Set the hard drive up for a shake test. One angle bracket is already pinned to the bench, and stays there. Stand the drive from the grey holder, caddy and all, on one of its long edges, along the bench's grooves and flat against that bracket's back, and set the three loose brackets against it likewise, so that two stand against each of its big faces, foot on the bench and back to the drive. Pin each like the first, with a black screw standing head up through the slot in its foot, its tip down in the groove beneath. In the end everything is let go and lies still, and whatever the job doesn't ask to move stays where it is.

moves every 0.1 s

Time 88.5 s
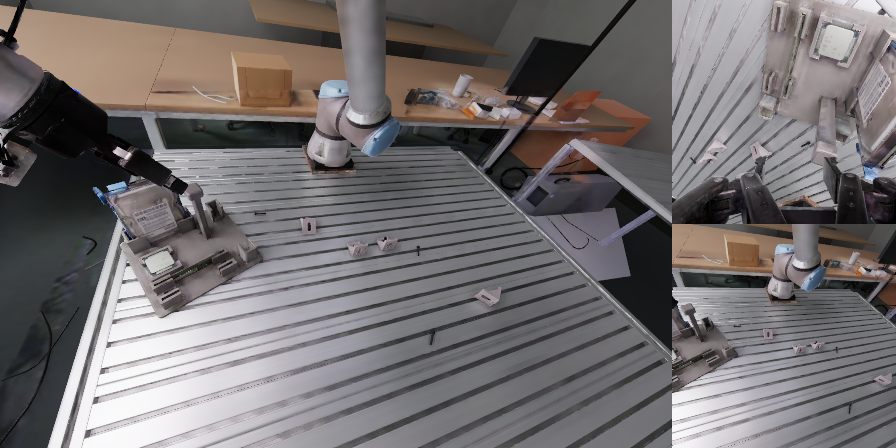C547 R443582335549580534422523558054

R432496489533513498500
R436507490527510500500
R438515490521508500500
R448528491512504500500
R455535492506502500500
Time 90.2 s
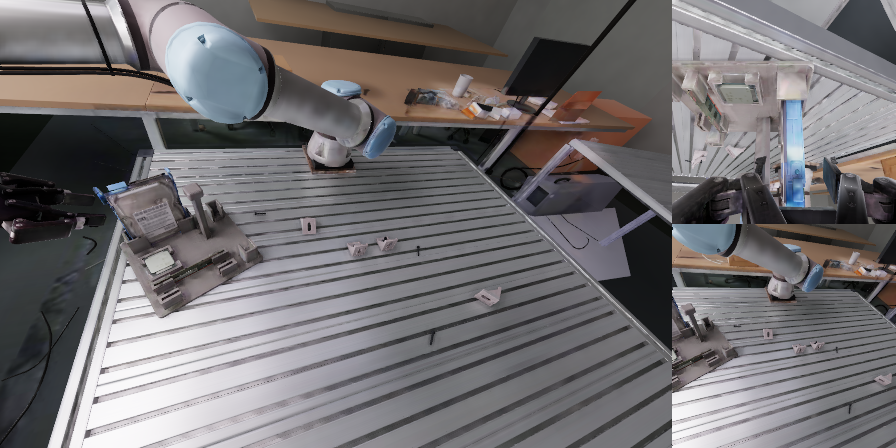C547 R413601333562552559431501572054

R521525518510500489500
R520520517506500493500
R516513514503500497500
R511505510
R507502507
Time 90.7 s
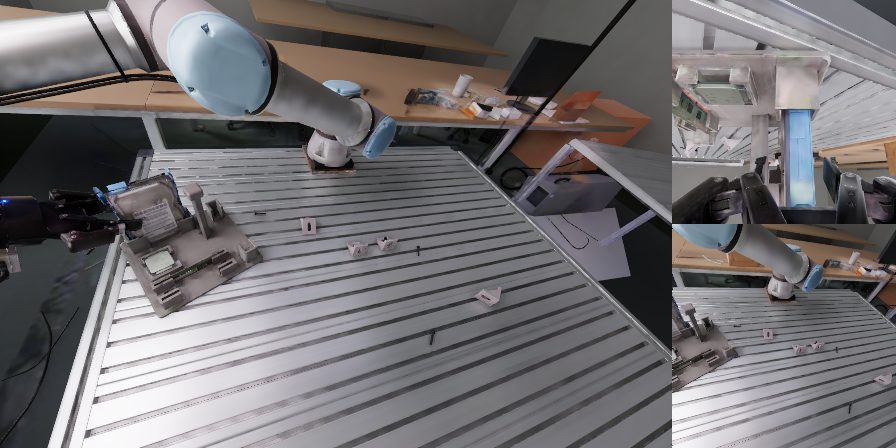C547 R420608339566542562431501572054

R503500503500500500460
R501499501500500500460
R500498500500500500460
R500499500500500500463
R500499500500500500475
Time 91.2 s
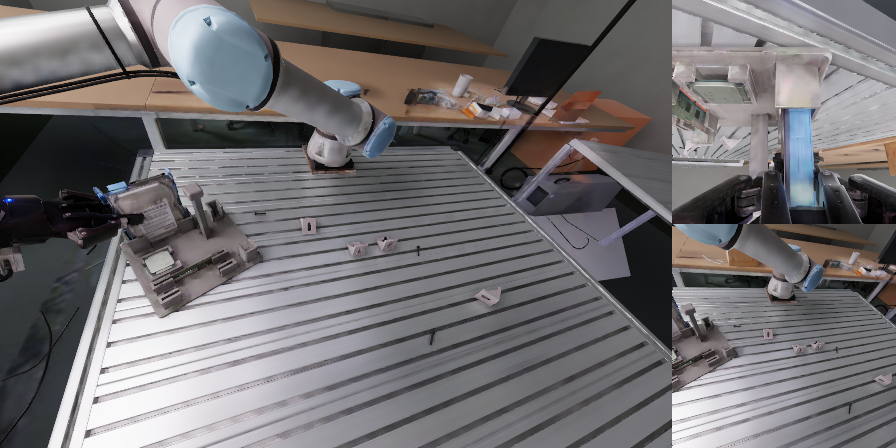C547 R421608340566542562431501572025

R500499500500500500475
R500496500500500500475
R500492500
R500483500
R500475500
R500466500500500501490
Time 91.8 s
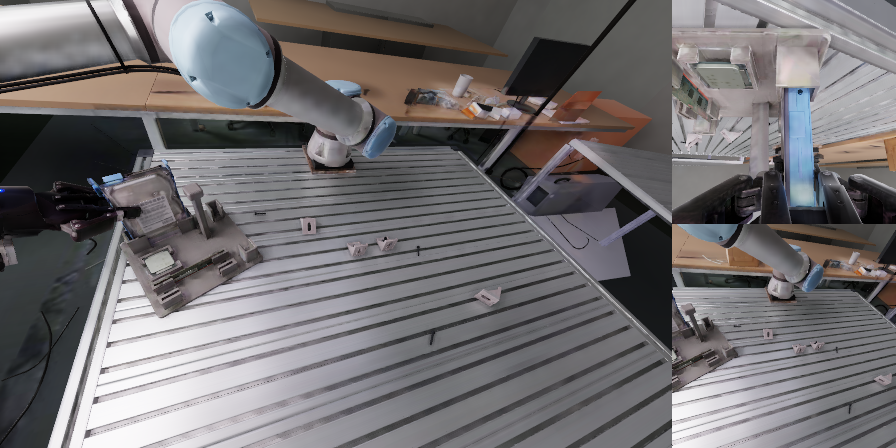C547 R421602340566542562431501572025

R500461501501501502490
R505458505505505508490
R511458508508508513490
R524461514514515522490
R532465518518519528490
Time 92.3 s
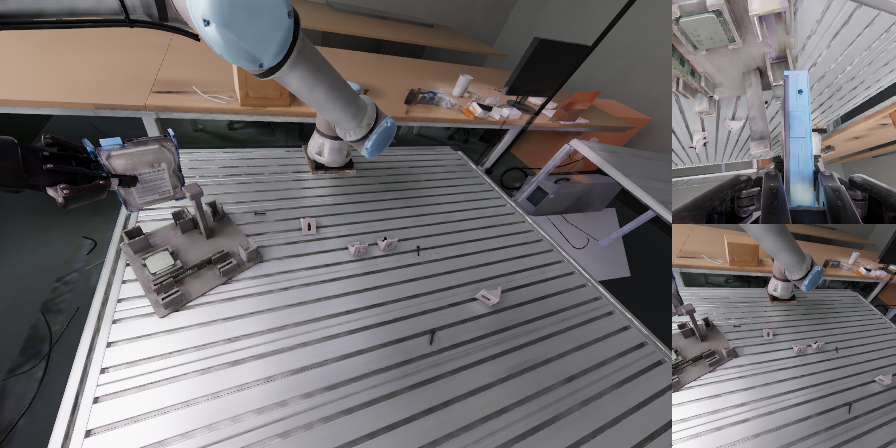C547 R426585344565547560443479579025

R546472521522525534490
R553477520523527535490
R562485517523529533490
R564490515521529531490
R567496512519529528490
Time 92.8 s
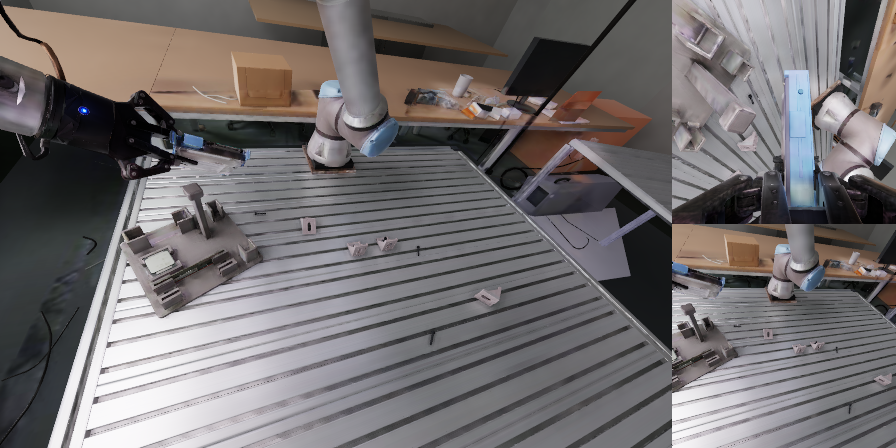C547 R452577352562560551502434575025

R568498510518528527490
R568503507518528525490
R569505506517528524490
R568508504516528522490
R568508503515528521490
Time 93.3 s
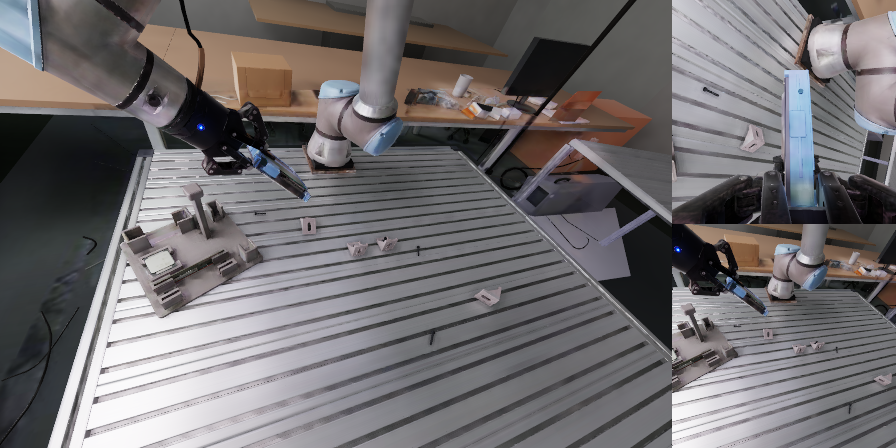C547 R484579355557570542557429541025

R568511500515529521490
R568512499515531521490
R567514497515532520490
R567514497515533519490
R566516494515535519490
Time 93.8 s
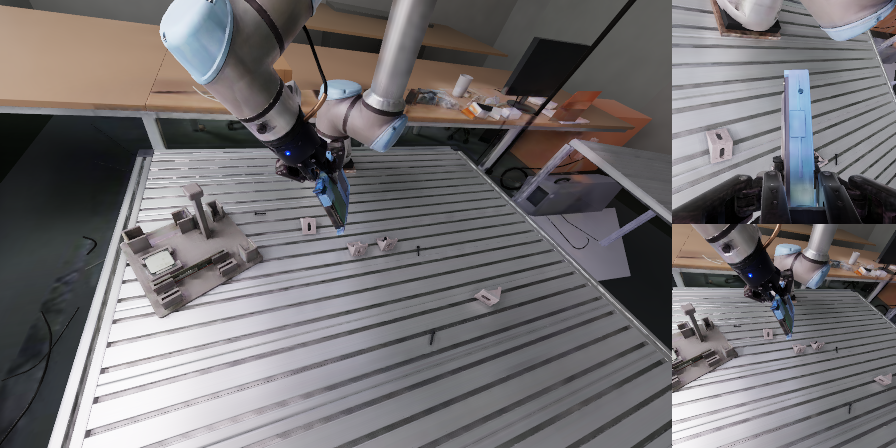C547 R515585354552579533585449488025

R564517492515537519490
R558518489515539518490
R555518487514541518490
R546517484514542517490
R540516482513543516490
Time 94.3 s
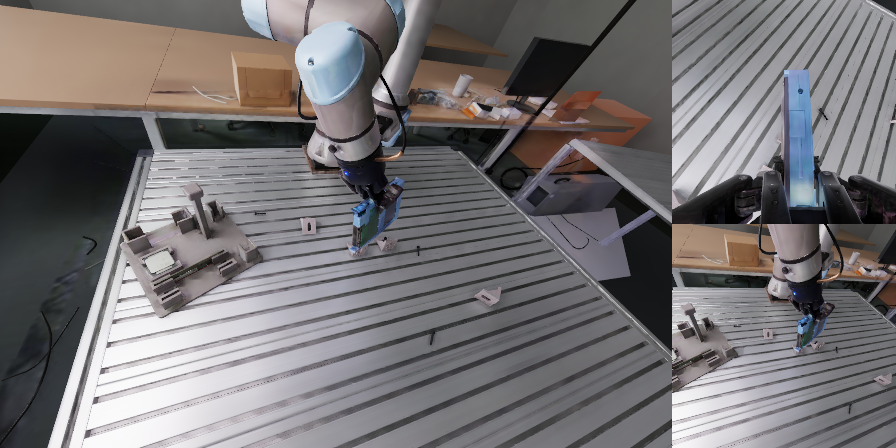C547 R539593348545587521567482428025

R527513482511539512490
R521512484510535510490
R511508488507524506490
R508506491505517505490
R502502496502507502490
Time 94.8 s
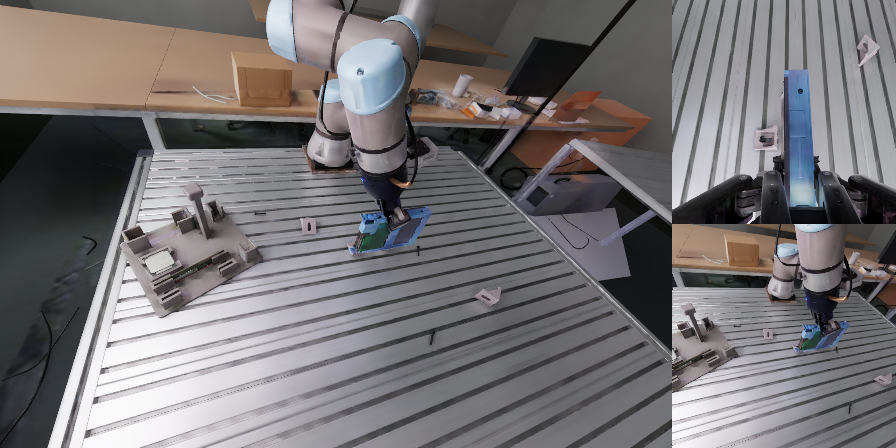C547 R546597342541590513531499405025

R502501498501503501490
hold
hold
hold
R500504499
R500507499500500498490
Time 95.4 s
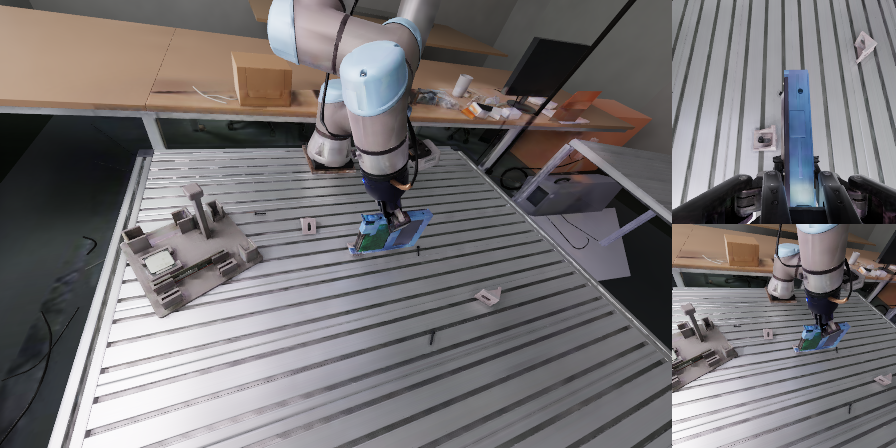C547 R547598342541590512529500404025

R500516500502500495490
R500522501503500493490
R500526502503500493490
R500526502502499493490
R500522503502499495490
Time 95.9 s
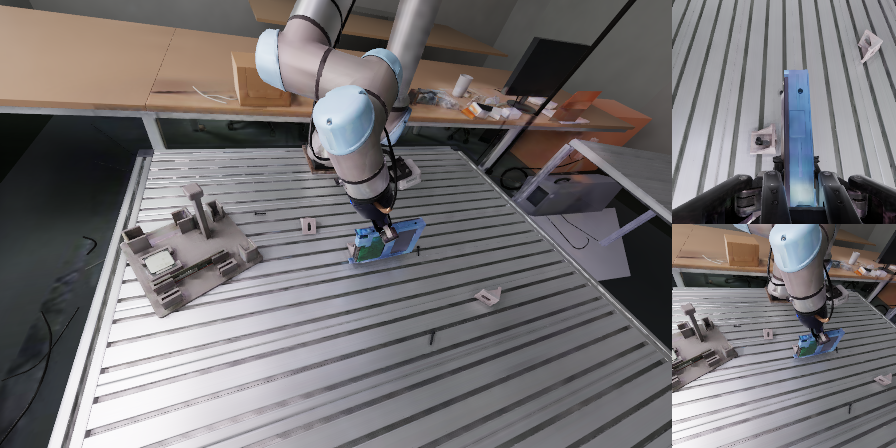C547 R547608342550585516530500405025

R499517504501500496490
R499509505
R498505505
R499502504
R499501503
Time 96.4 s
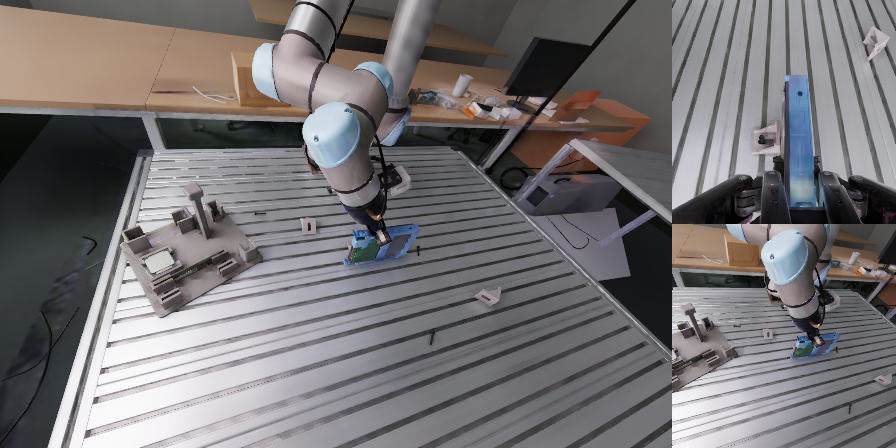C547 R546611344552584516530500405025

hold
hold
R500500501500500500525
R500500501500500500525
R500500501500500500525
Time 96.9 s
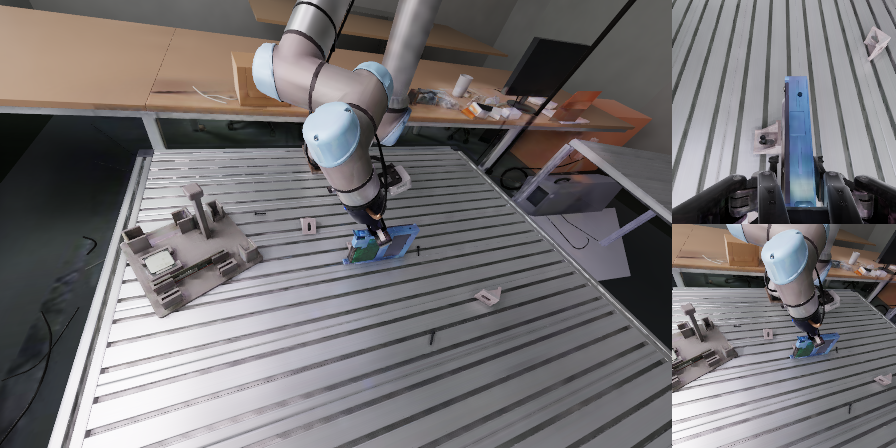C547 R546611344552584516530500405032

R500500500500500500518
R500500500500500500505
hold
hold
R497495499
R494490498
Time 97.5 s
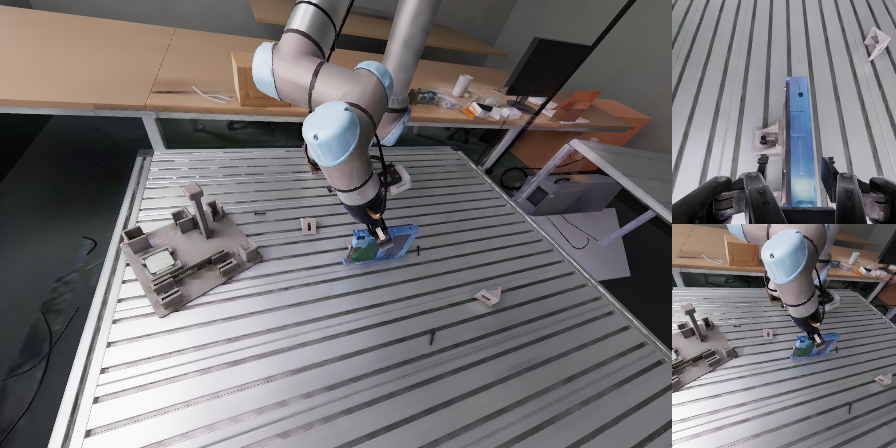C547 R546610344552584516530500405050

R485478496500498501500
R479470495500496501500
R472466498498486504500
R469468502497478506500
R465477508497464507500
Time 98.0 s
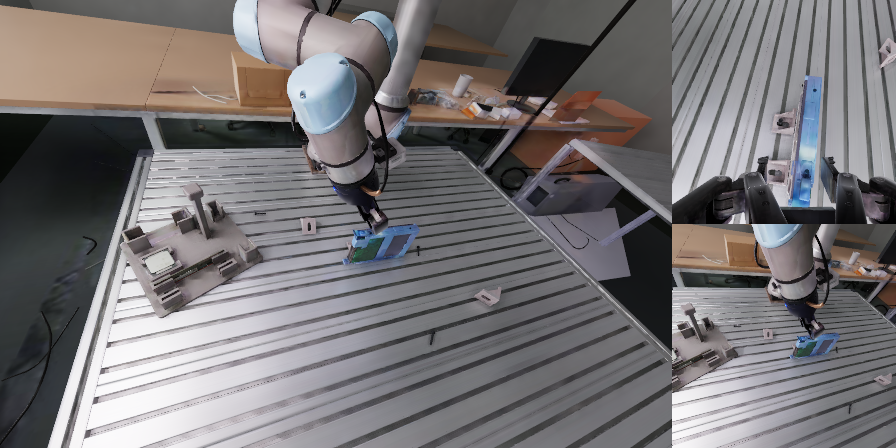C547 R534598344543587524549500413050

R463484512499457507500
R462497514502451505500
R462503514505451503500
R463518514510451499500
R463527514512452497500
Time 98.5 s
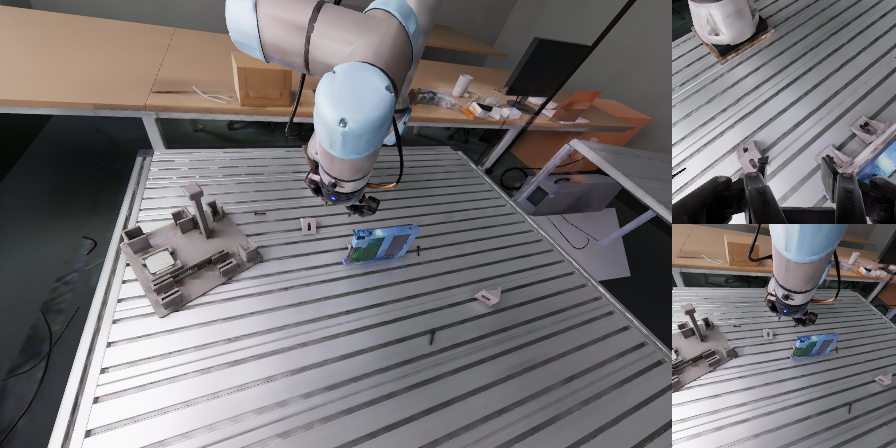C547 R517599351509586551595507471050

R466538513515457495500
R468542512515461494500
R478537509513473495500
R485527506509482496500
R494513503504493498500
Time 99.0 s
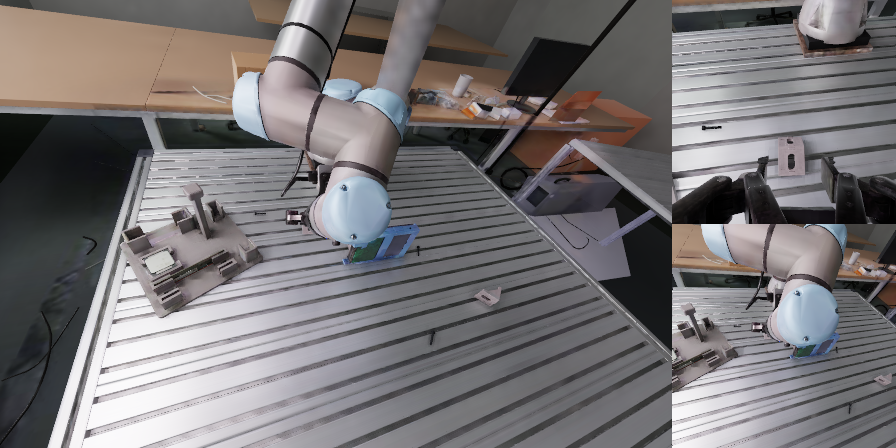C547 R506613355487575565598500519050

R497506502502497499500
hold
hold
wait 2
R500506503
R499511506
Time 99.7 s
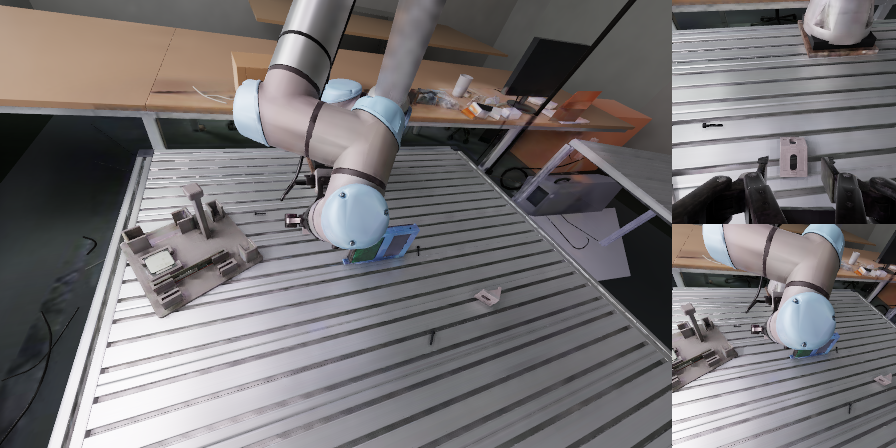C547 R505615355487574566598500520050

R498522514
R497528518
R497528519
R497523516
R498514511
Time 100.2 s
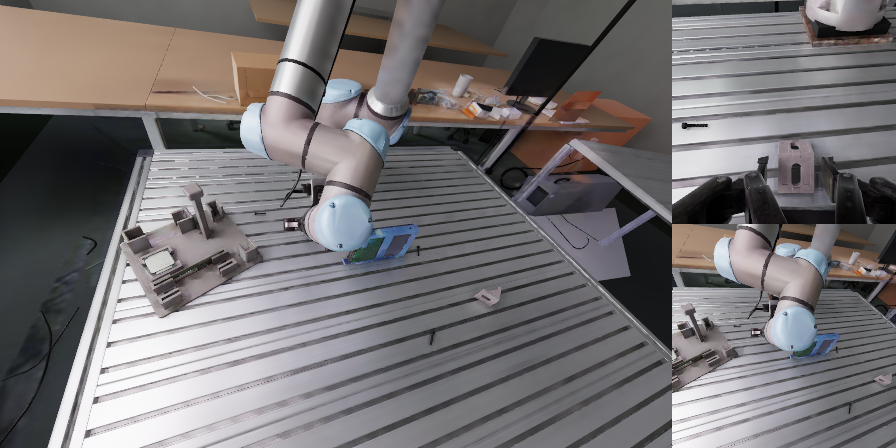C547 R504626362487574566598500520050

R499508508
R500503504500499500460
R500502502500499500460
R500500500500499500460
R501500500500500500466
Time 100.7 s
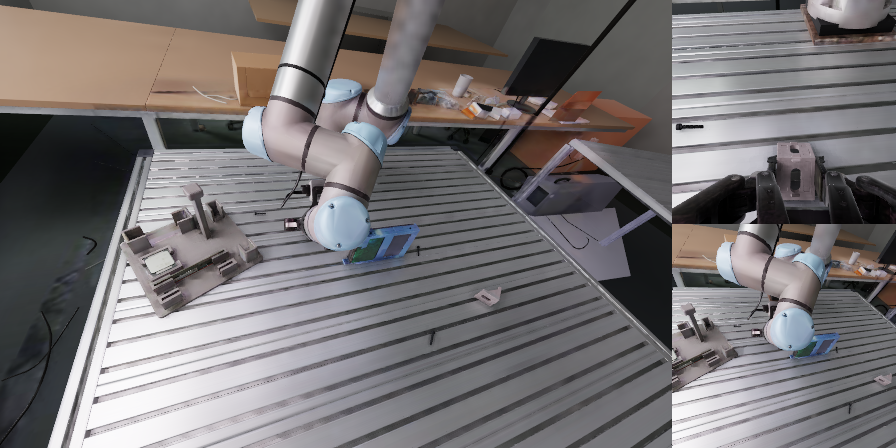C547 R504627364487574566598500520034

R501500500500500500466
R501500500500500500466
R500496499
R500491498498500500490
R501484489490500498490
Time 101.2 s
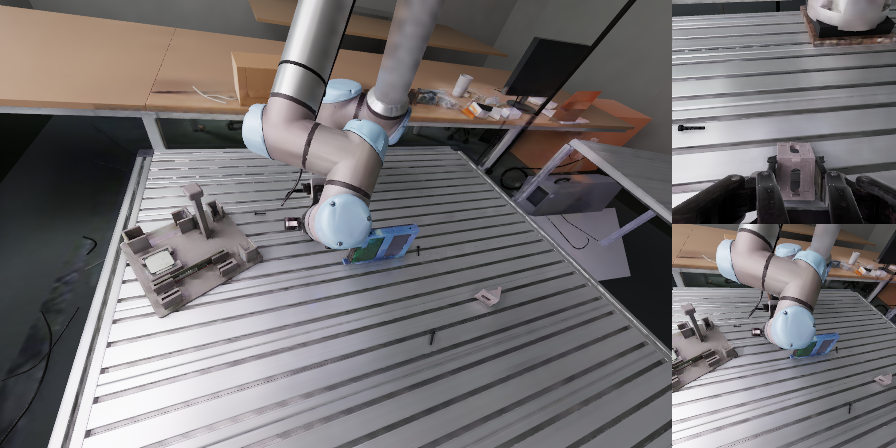C547 R504626363487575564598500521034

R502480481482500495490
R503482467471499491490
R503485459463499489490
R504489452457498488490
R504490451456499488490
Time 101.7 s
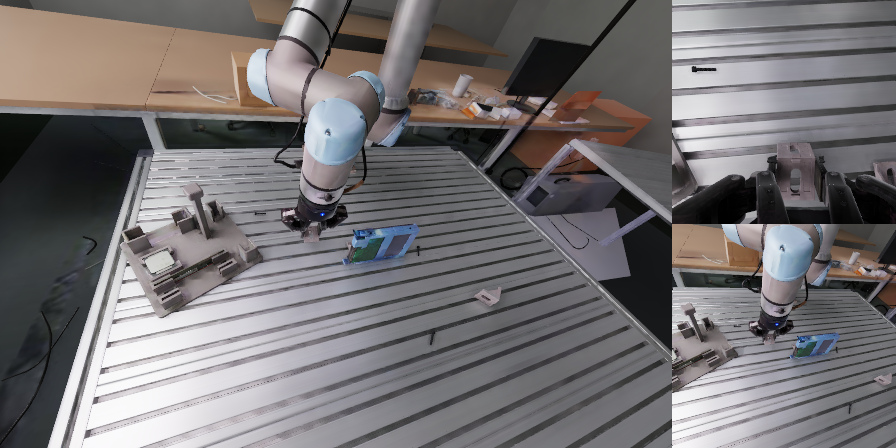C547 R505619346499598517597497523034

R504494450456498488490
R503496451456499488490
R504499453457498489490
R504500455459499490490
R504503460463499491490
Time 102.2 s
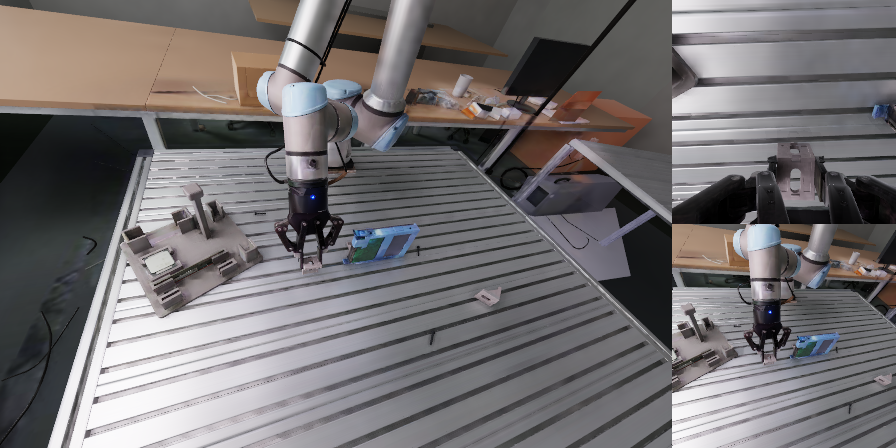C547 R507617324516586451596498528034

R503505464466499491490
R503506469471499492490
R503506472474499493490
R502505480482500495490
R500504487487500497490
